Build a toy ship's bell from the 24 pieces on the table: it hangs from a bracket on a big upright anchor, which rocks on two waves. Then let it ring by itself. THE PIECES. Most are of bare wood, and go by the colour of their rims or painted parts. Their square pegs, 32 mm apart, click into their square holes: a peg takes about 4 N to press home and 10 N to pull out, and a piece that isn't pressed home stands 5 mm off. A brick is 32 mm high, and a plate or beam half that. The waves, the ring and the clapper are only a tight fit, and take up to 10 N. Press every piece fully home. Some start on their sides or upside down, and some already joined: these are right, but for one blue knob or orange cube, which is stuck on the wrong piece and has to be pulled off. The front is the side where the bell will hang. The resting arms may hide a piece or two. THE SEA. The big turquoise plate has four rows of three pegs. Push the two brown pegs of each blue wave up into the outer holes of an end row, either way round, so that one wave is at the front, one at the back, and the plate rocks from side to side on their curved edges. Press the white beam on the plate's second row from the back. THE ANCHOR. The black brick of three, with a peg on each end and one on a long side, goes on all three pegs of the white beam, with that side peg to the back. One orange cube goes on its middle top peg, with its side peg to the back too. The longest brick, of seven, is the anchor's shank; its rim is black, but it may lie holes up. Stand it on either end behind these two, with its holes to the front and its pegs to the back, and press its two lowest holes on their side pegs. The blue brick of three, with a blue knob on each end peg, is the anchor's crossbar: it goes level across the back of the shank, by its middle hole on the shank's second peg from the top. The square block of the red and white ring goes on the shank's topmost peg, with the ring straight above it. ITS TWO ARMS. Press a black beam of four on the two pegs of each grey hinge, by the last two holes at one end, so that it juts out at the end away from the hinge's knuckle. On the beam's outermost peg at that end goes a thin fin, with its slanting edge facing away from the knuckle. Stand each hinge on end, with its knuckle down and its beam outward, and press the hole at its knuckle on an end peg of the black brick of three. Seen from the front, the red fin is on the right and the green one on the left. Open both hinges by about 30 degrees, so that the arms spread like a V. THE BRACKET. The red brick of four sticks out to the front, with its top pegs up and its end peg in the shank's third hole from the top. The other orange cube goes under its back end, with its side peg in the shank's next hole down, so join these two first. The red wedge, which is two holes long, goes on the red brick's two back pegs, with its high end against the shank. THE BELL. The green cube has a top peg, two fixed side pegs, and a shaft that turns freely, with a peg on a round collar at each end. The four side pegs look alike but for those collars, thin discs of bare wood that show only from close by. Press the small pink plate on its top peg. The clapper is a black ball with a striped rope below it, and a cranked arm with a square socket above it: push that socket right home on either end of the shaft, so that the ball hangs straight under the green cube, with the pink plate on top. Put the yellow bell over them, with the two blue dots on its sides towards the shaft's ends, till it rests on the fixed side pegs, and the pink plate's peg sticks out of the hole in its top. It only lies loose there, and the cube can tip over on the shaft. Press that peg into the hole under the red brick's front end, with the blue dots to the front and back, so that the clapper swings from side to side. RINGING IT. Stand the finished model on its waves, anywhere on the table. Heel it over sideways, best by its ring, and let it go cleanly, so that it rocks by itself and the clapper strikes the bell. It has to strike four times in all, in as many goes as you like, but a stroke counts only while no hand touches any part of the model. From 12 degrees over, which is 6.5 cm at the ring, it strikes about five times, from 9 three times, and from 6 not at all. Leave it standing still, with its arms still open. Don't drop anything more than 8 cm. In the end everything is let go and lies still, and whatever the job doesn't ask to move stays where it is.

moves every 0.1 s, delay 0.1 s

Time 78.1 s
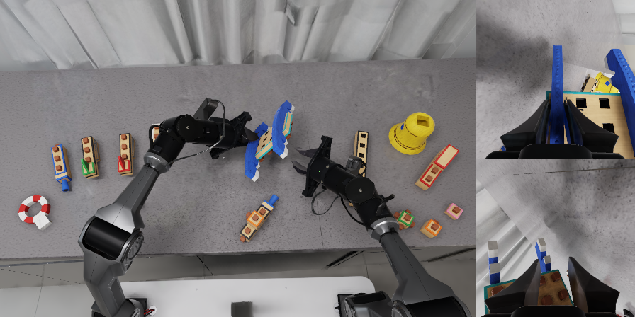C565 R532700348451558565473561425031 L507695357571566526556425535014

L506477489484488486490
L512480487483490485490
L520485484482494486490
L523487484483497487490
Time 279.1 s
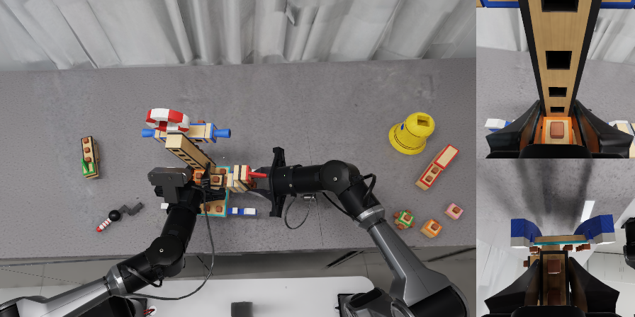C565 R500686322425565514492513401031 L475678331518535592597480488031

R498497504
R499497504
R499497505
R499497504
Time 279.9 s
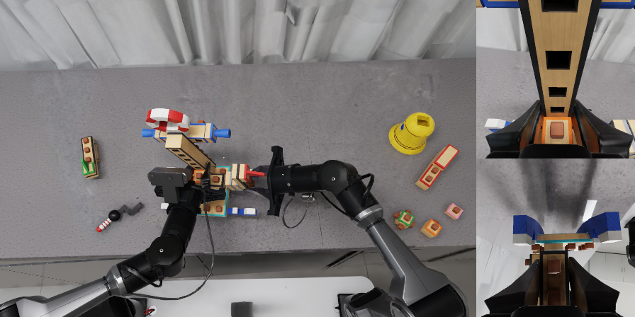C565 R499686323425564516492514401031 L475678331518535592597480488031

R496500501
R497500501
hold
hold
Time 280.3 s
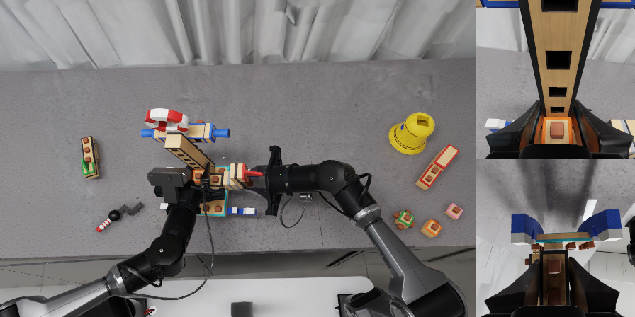C565 R498686323425564516491514401031 L474678332517535592598481489031

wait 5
R501500502
R501501503
R501502503
R502503503
R502500503
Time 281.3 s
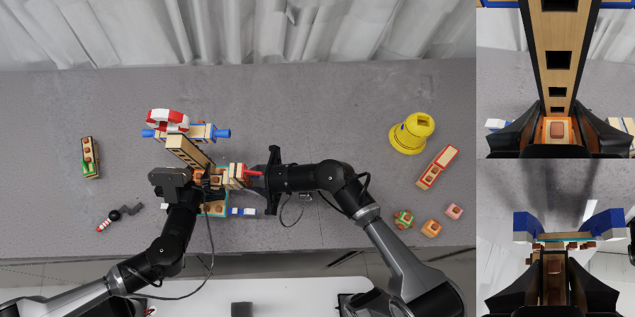C565 R498686323425564516492514401031 L475678331518535592597481488031

R501499504
R501500503
R502501503
R502501502
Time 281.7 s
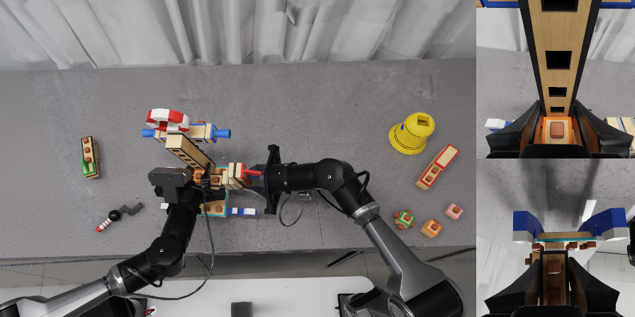C565 R497686324425564515492514401031 L475678331518535592597481488031

R502500501
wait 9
R498500499 L505499498500502499490
R494500497501501502490 L510498496500504498490
R491500497500500502490 L517497494499507496490
R488499496499499503490 L524496491499509494490
R488498496 L525495491499510494490
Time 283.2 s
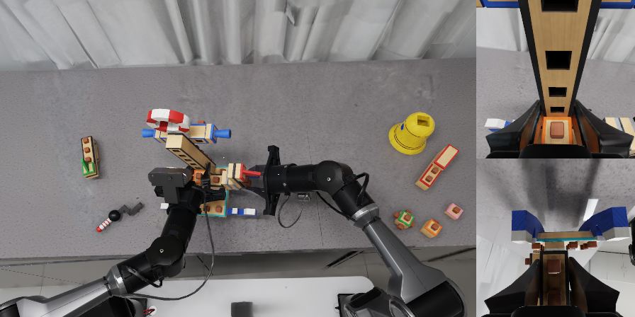C565 R497686323425564516491515401031 L475678331518535592597481488031

R488498496 L528494490499511493490
R489498497 L526494490499510494490
R489498498 L524495490499509494490
R490498498 L524495490499509494490
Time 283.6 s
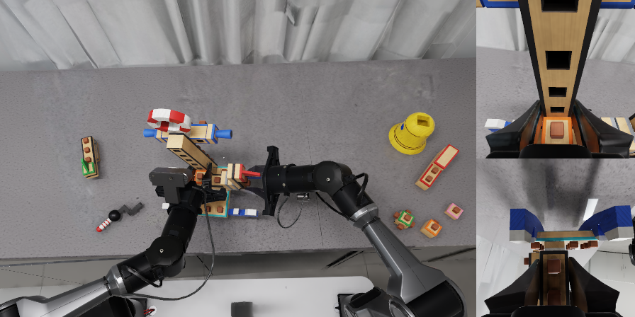C565 R496686323424563516491515401031 L475678331519535592597480487031

R490498497 L524495490499509494490
R492499498 L518496493499507496490
R494499499500500501490 L513497495500505497490
R495499500 L510498496500504498490
R496500500 L507498497500503498490
R497500500 L505498498500502499490
R497500500500499500490 L503499499500501499490
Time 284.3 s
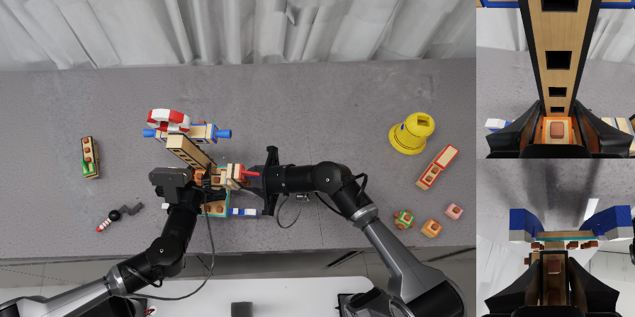C565 R496686323424563517491515402031 L475678331519535592597480488031

R498500500 L500499500500500500490
R499500500500500499490 L497500500500499500490
L497500501500499501490
L498500501
L498500501
L498500501
L498500501
L498500500
L498500500
L498500501
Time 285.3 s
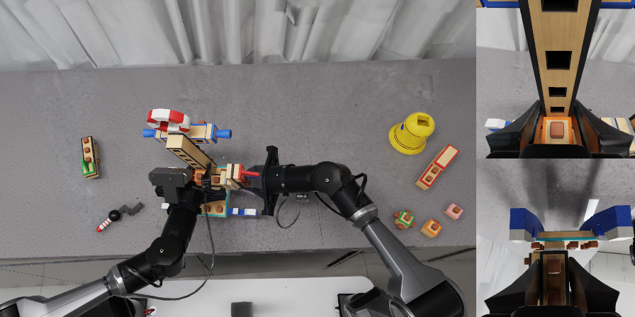C565 R496686323425564517491515402031 L475678331519535592597480488031

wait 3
R501501500501499506490
R502501499501498512490
R502502499502497516490
R503501498502496518490
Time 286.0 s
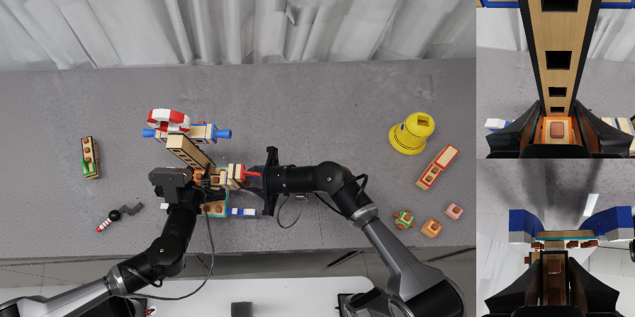C565 R496687324420559516491515401031 L475679331518535592598481488031

R503500498503496519490
R503499498503496520490
R503499497503496520490
R502499498502495521490
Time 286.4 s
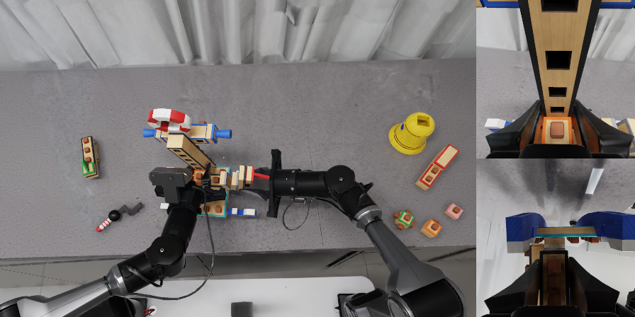C565 R496688324410542515491516402031 L475679331518536592598482488031

R502499498502495521490
R503498498502495522490
R503497498502497516490
R503496497501498511490
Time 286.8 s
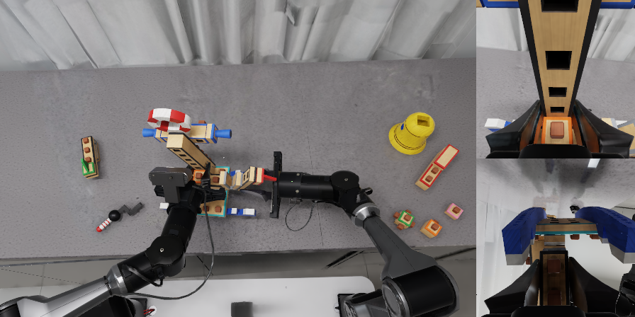C565 R496689324404524513491516402031 L475679332518536592598482488031

R502496497500498507490
R503496497500498506490
R503496497500498505490
R503496497500498505490
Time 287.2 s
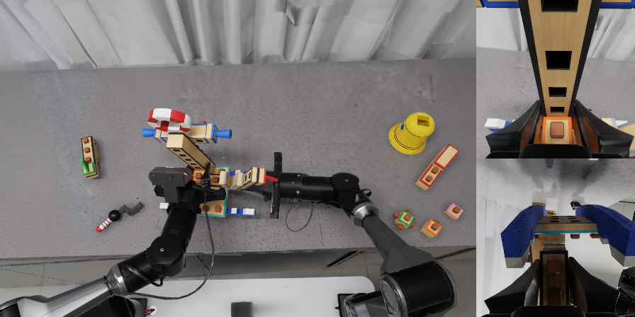C565 R496689324403521512491516402031 L475679332518536592598482488031

R502496497500499504490
R501497497500499503490
R500497498
R500497498
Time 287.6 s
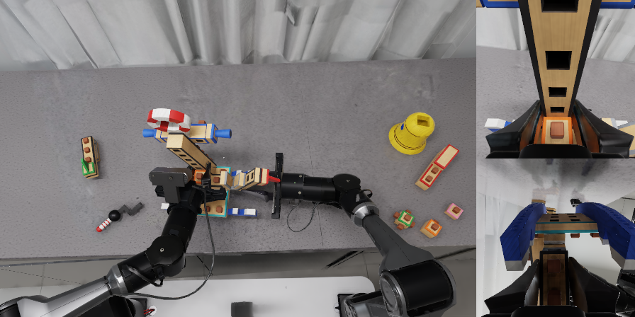C565 R497689324402518512491516402031 L475679332518536592597481488031

R500497498
R499498498
R499498499
R499498499
R499498498
R499498499
R499498499
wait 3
R499499499500500501539
R500499499499500501539
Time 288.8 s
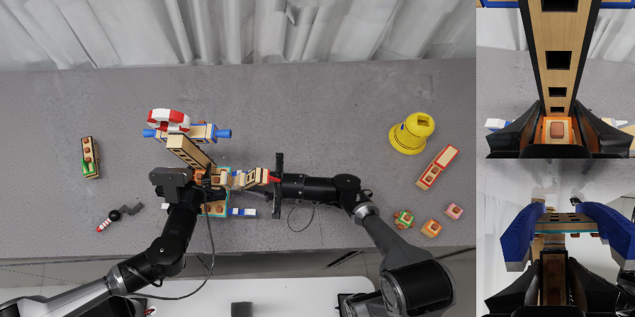C565 R497688324402518512491516402034 L475679331518535592597480488031

R499499499500499500532
R498500497500499500512 L502501499
R498500497 L503501499
R498500497 L503501500
